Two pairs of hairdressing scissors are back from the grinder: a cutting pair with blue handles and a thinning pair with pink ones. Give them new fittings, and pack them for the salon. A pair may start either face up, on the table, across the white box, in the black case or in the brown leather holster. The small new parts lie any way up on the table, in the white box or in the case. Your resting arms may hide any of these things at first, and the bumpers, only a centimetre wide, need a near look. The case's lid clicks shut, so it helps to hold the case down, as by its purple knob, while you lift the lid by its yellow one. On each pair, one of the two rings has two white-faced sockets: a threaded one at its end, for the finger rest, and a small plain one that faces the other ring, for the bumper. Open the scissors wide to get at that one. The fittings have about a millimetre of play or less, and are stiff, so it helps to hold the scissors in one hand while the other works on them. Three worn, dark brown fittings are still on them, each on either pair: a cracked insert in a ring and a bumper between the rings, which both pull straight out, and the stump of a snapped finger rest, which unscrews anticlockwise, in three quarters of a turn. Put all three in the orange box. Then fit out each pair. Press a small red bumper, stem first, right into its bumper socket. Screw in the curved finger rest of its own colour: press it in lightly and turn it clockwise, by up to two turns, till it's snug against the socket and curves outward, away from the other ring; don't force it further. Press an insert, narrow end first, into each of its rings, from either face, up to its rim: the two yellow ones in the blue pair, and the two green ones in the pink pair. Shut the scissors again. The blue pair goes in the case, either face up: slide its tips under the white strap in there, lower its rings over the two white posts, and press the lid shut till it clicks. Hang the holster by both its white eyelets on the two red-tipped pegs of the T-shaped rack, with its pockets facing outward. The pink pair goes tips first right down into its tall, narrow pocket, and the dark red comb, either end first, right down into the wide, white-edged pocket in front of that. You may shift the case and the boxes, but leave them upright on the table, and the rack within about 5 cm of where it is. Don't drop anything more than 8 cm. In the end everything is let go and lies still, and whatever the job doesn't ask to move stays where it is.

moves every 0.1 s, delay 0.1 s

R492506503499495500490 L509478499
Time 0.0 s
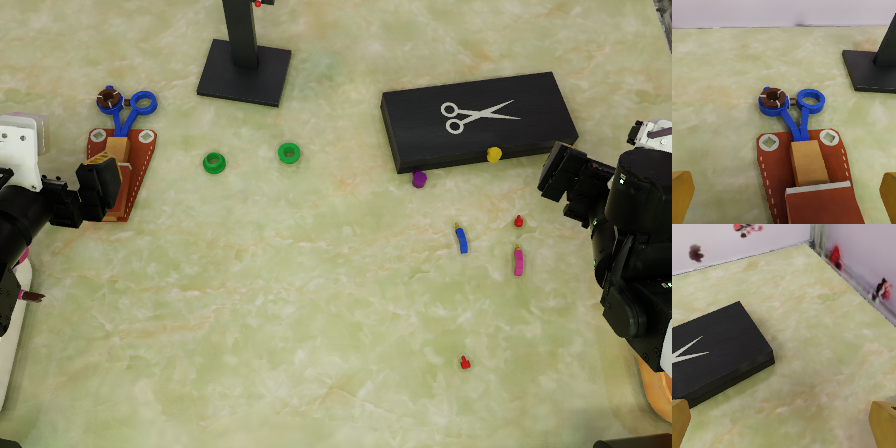C565 R585644338530546583593504464093 L426656346516538591599494485093

R484511505498489499490 L519456498
R469522510497479498475 L538444498500500501488
R457526515497471498480 L554442501500500501488
R447525520499465498470 L566482498495498501485
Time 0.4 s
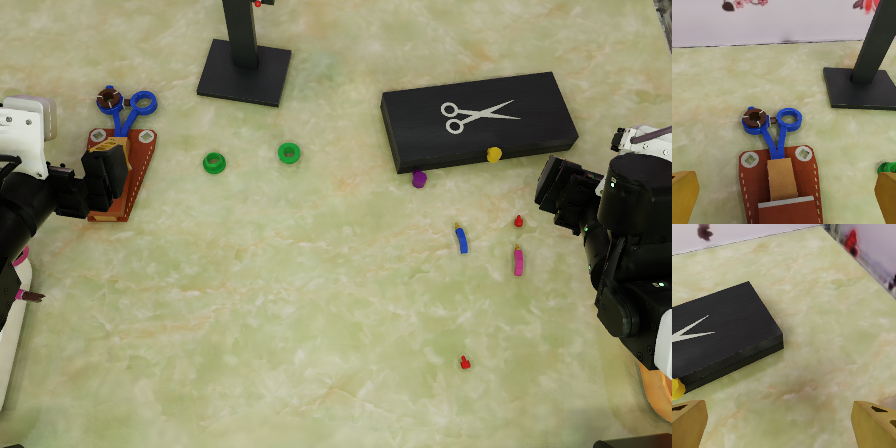C565 R580652338520553582597501476065 L438640346520535591598496480082

R443521523501462498480 L568519493491495502491
R449512522504466498480 L567527493491492503486
R456506519505471499490 L566515497494490503491
R469493516507480500495 L567492503500489501487
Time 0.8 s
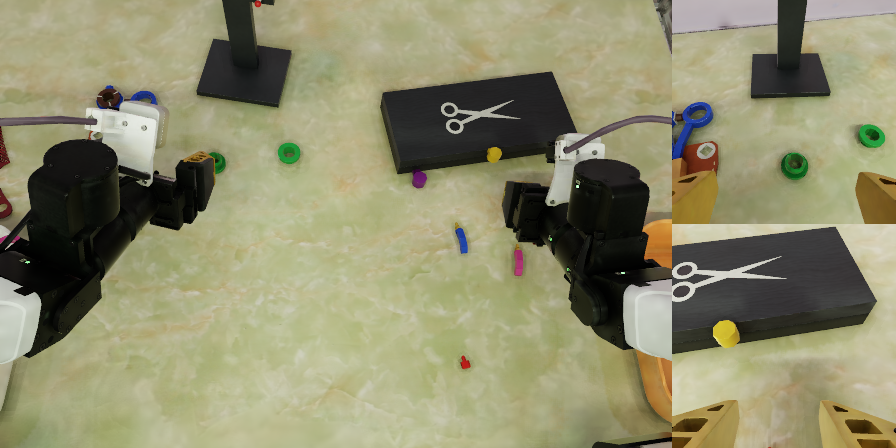C565 R568664341495560580600500506036 L465650341523548585597497475065

R479486515509487500500 L569481507503489500491
R486481514509492500500 L569486505501490500486
R489483513508494500500 L568494501498490501491
R491485512507495500500 L568497499497491502486
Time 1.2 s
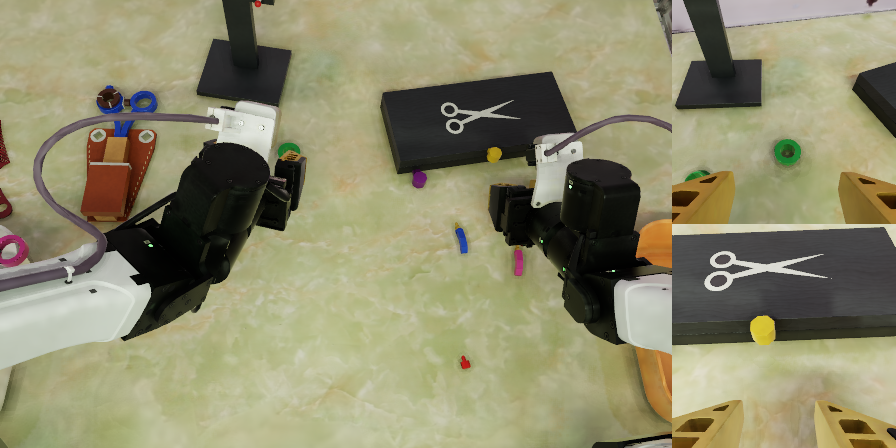C565 R565664342489559580599500514036 L490646342522546586597498477050

R492485512507496501500 L570498497497492503491
R493486511506497501500 L566508497497492503489
R495489508505498500500 L561518496497493504493
R497494504 L549541496497493505500
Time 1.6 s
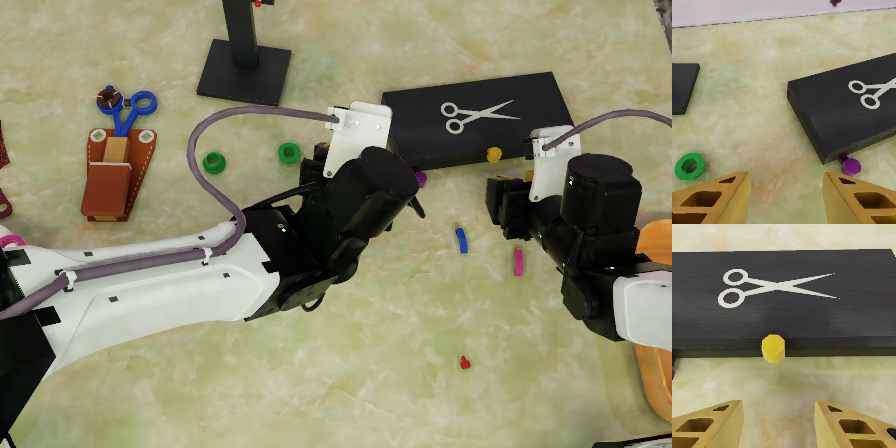C565 R563661344486555582599499517036 L517646341521549585598497478035

L541557496497494505500
L529556498498495504500
R501502500 L522547499499495503500
R501502499 L513520502502496500500
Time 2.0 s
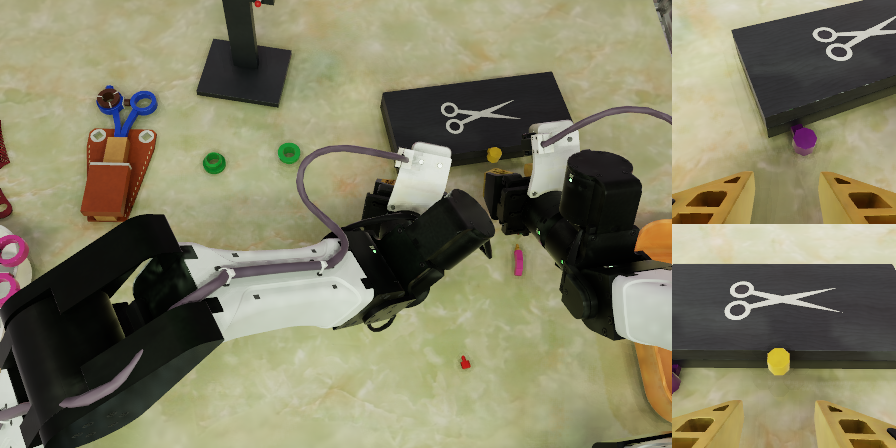C565 R562660345485553583598499518036 L531667339515555582598502480033

L509500503503496498500
L505491503504497498500
L505490503504497498500
L504491503503497499500
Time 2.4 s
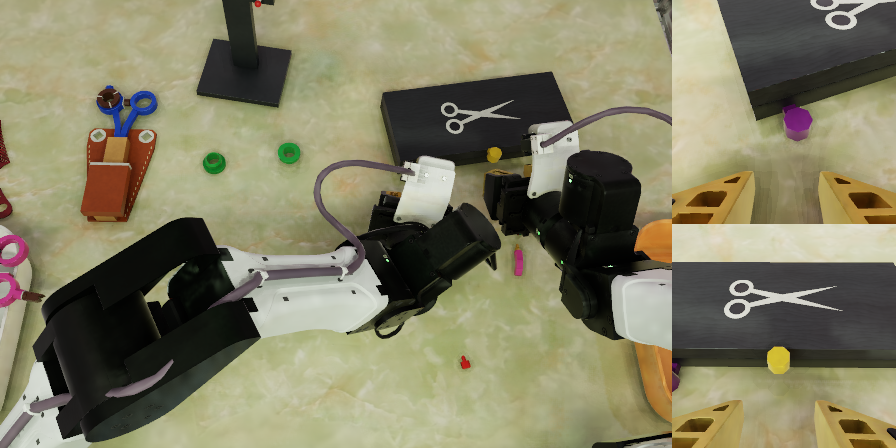C565 R562660345485553583598499518036 L532669339514555582598502482033

L505491503503498498500
L504494502503498499500
hold
L500503500
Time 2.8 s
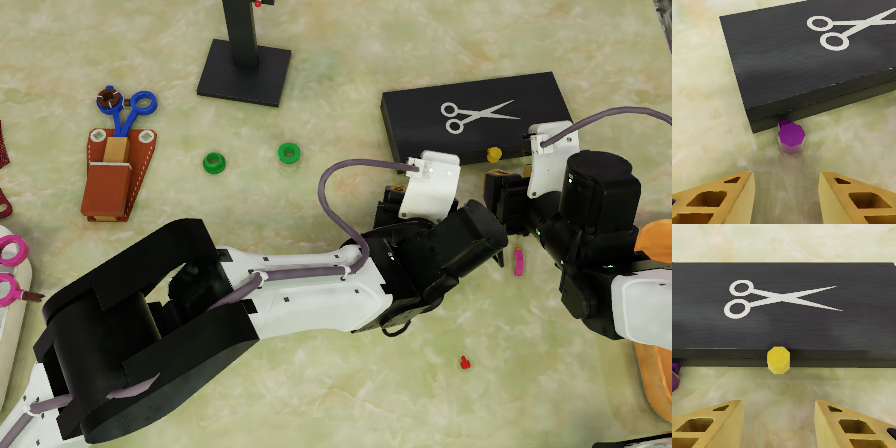C565 R562660345485553583598499518036 L533667340514552584599500483033

L500503500
hold
hold
hold
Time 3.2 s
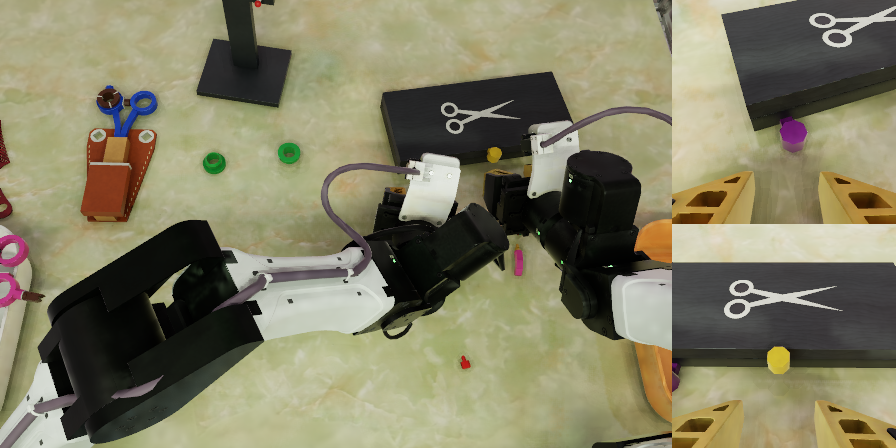C565 R562660345485553583598499518036 L533667340513552585599501484033

hold
R499506508 L504503508499501499500
R497510514 L506506514
R496512519 L507508518499501498500
R496503517 L504508513498502499500
R495498517503500501500 L501508514
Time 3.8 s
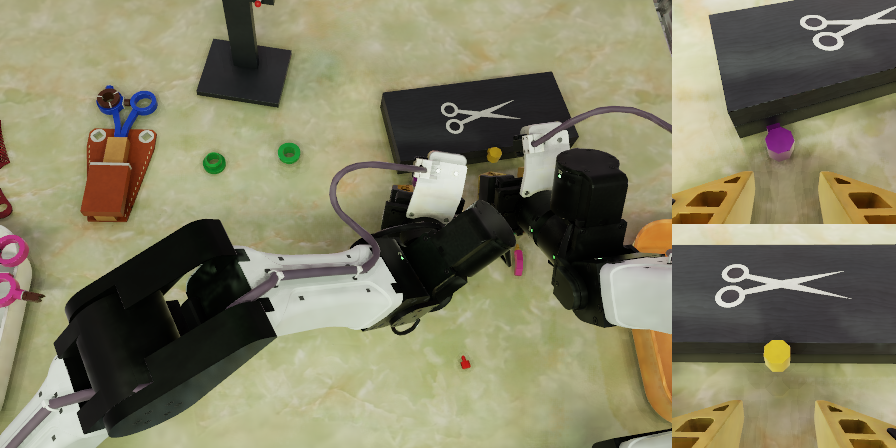C565 R562665347486557581598499518036 L536669342513551585599500484033

R496497517503500501500 L501506514
R496500516 L503506513499503499500
R497502513 L503506512499503500500
R497502512 L503506511499503500500
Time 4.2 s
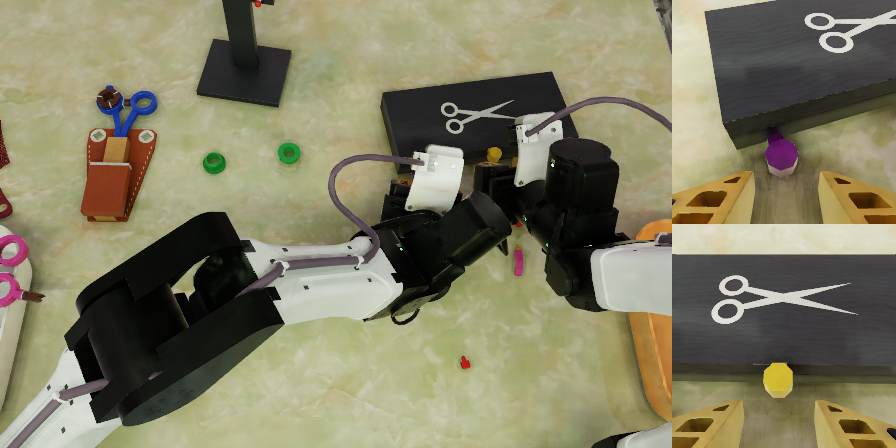C565 R561666351485555582598499518036 L536671345513552585599499485033

R497502512 L503505511499503500500
R497502512 L502505511
R497501511 L501505511
R498499509 L501504509
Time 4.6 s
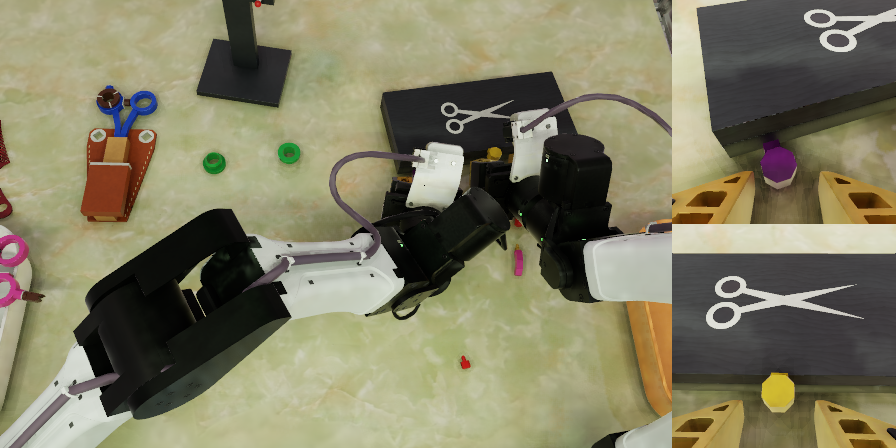C565 R560667353485556582598499519036 L536672347514552585599499485033

R498498507 L501502507
R499498505 L501501505
R499498505 L501500505
R499499505 L501500505
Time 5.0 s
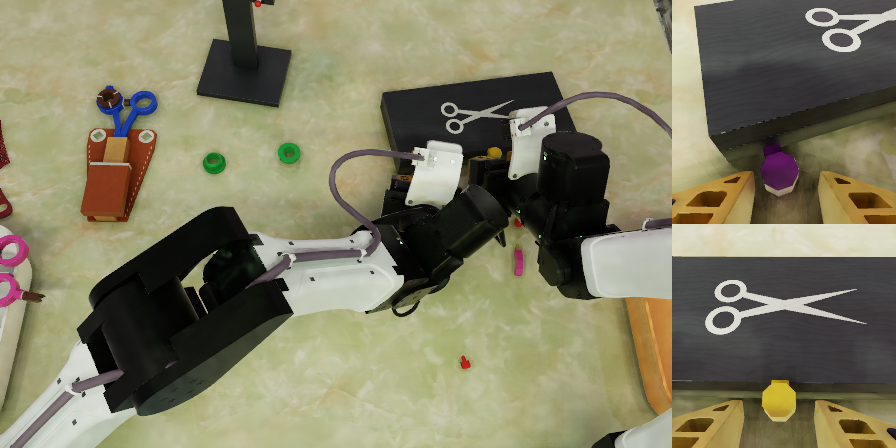C565 R560667354485555582598499519036 L536673348513552585599499485033

R499499504 L501501504
R499499503 L500501504
R500499502 L500500503
hold
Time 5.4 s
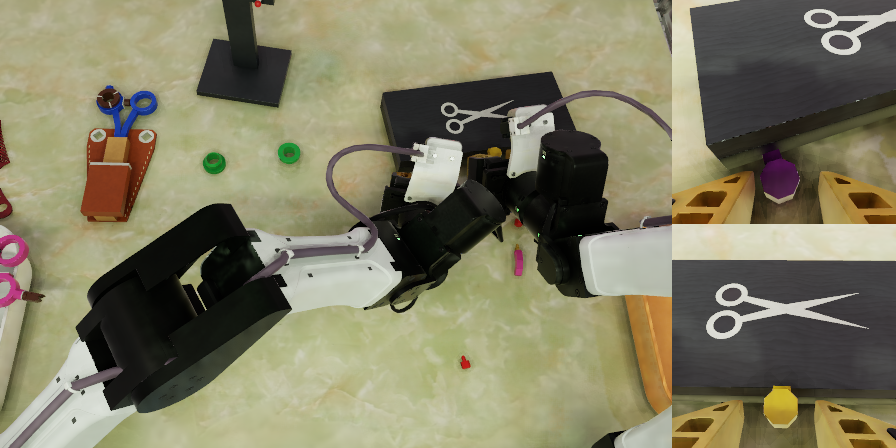C565 R559667355485555582598499519036 L536673349515552584599499483033

hold
hold
hold
hold
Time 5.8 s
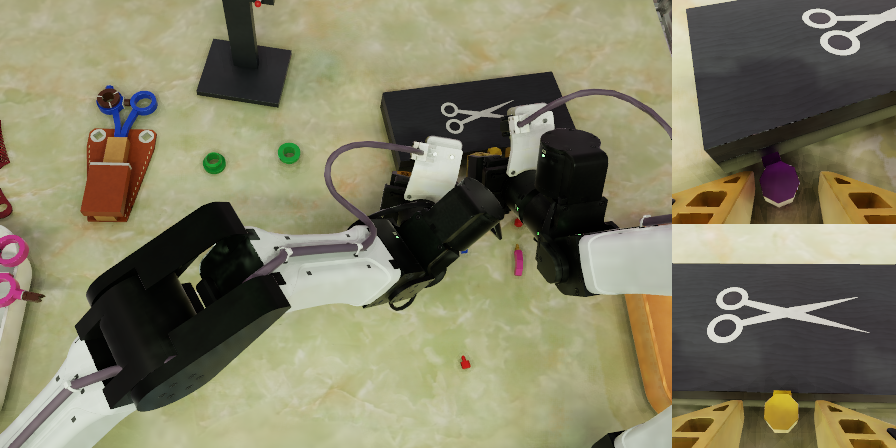C565 R559667355485554583598499519036 L536673349516553584598499482033

L500500499500500500468
L500500499500500500468
L500500499500500500482
L500500499500500500482
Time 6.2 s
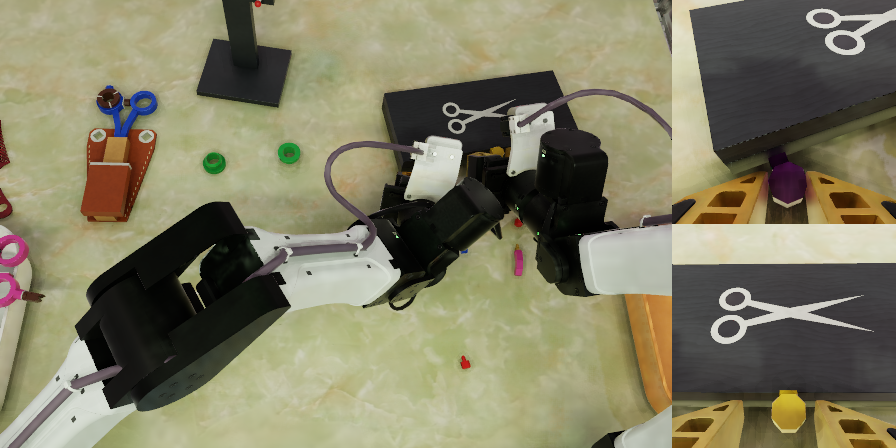C565 R559667355485554583598499519036 L536673349516553584598499482019

L500500499500500500482
L500502499
L500504499
L500504499
L500504499
L500504499
L500504499
L500504499
L500504500
L500504500
L499503500
L499504499
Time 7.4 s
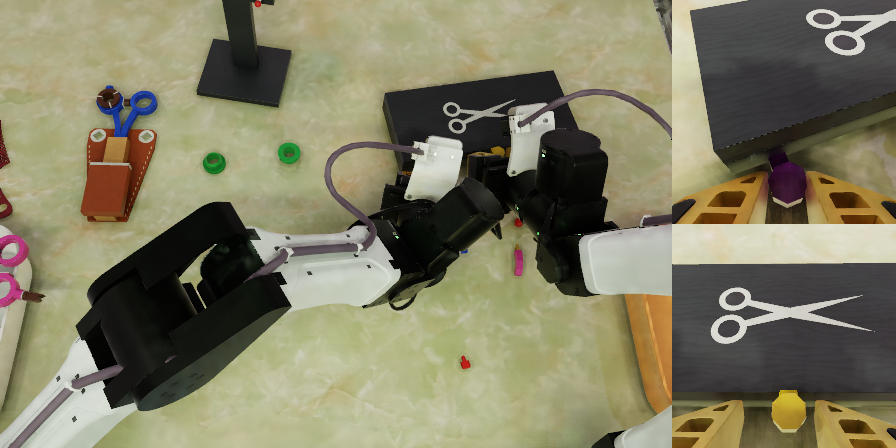C565 R559667355485554583598499518036 L537673349516552584598499482019

L499503499
L499503499
L499503499
L499503499
R503501500 L499503499
R505501501 L499503499
R505501501 L498503499
R503500501 L499503499
R502499501 L499503499
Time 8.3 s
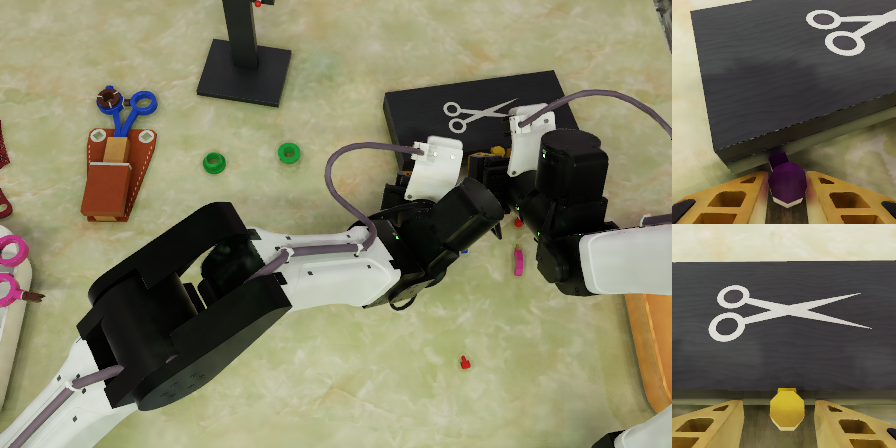C565 R560667355485554583598499518036 L537673349516552584598499482019

L499503499
L498503499
L499503499
L499503499
L499503499
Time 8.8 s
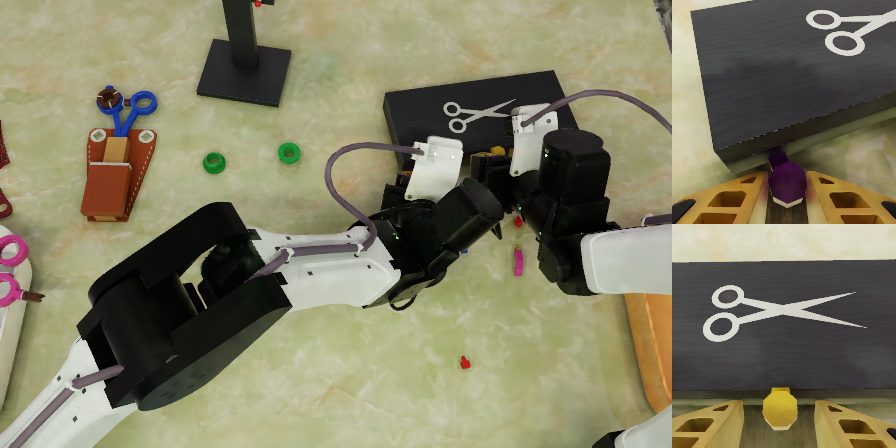C565 R561667355486554583599499517036 L537673349516552584598499482019

L499503499
L499503499
L499503499
L499503499
L499503499
L499503499
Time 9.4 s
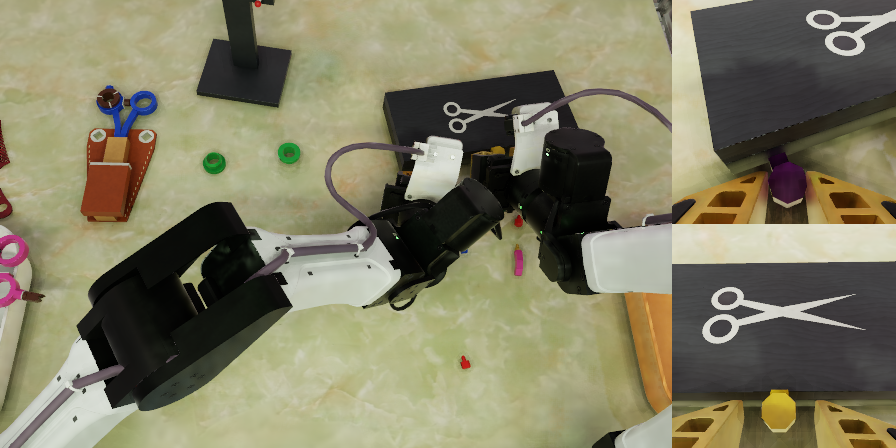C565 R561667355485554583598499518036 L537673349516552584598499482019

L499503499
L499502499
R500500500500500500495 L499502499
R500500499500500500495 L499503499
R500500499500500500494 L499502499
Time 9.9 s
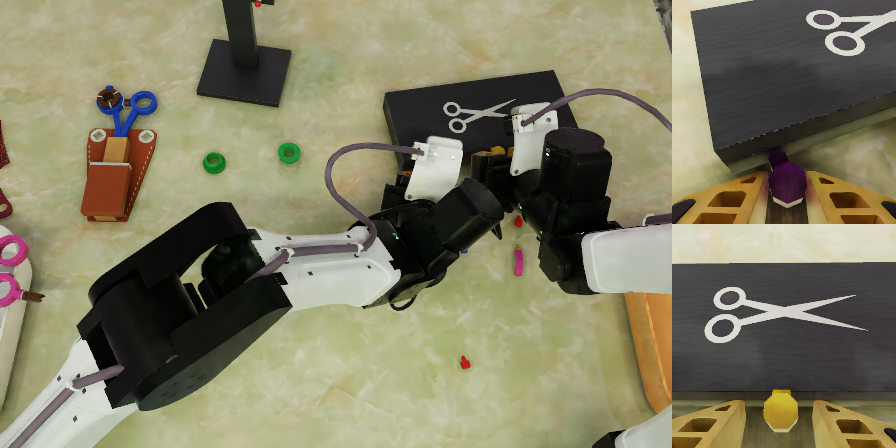C565 R560667355485554583598499518032 L537673349516552584598499482019

R500500499500500500494 L499502499
R500500499500500500494 L499502499
R500500500500500500494 L499502499
R500500499500500500494 L499502499
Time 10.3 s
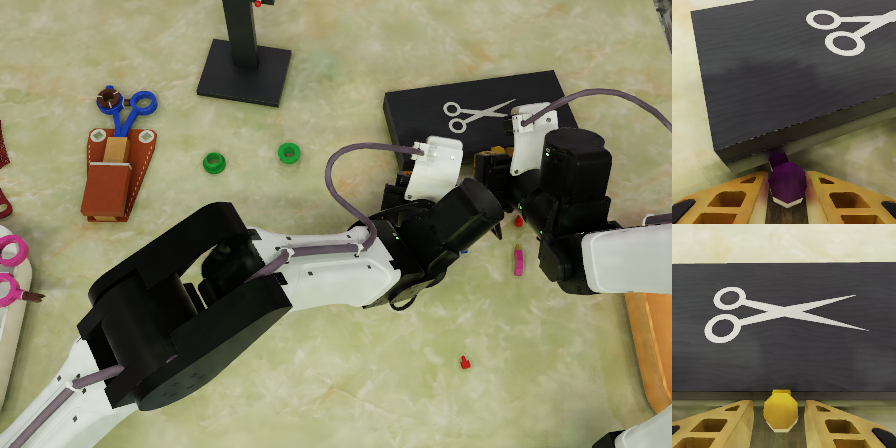C565 R560667355485554583598499518025 L537673349516552584598499482019

R500500499500500500494 L499502499
R500500499500500500494 L499502500
R500500499500500500494 L499502499
R500500499500500500494 L499502499
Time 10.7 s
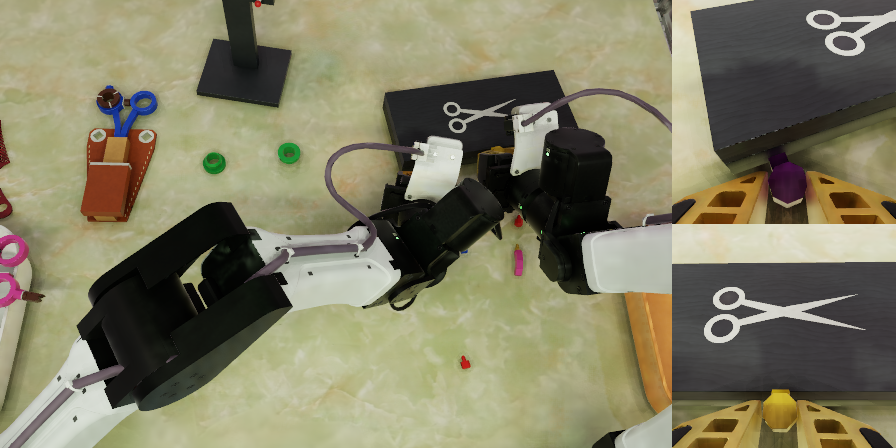C565 R561667355485554583598499518017 L537673349516552584598499482019

R499500499500500500494 L499502499
R499500499500500500495 L499502499
R500501499500500500495 L499502499
R500501499500500500507 L499502499
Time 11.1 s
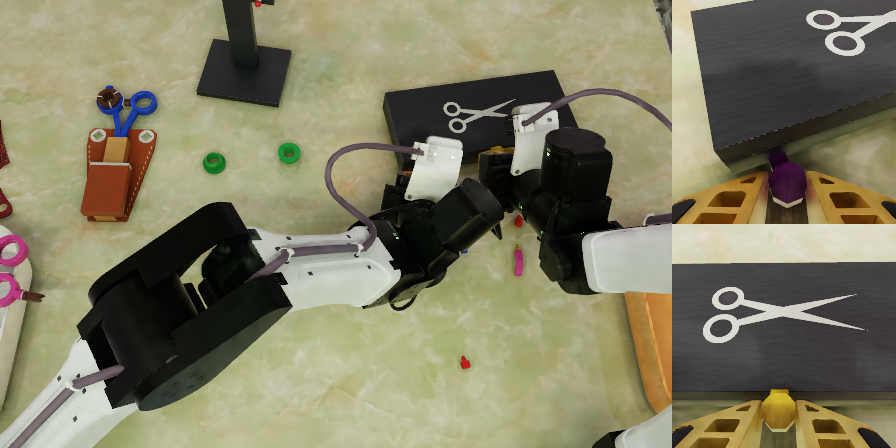C565 R561667355485554583598499518016 L537673349516552584598499482019

R500501499 L499502500
R500500499 L499502500
L499502499
L499502499
hold
L499502500
L499502499
L499502499
L499502500
L499502500
L499502500
L499502499
R500496501 L499502499
R499492502 L499502499
R499485504498499500500 L499502500
R499478506
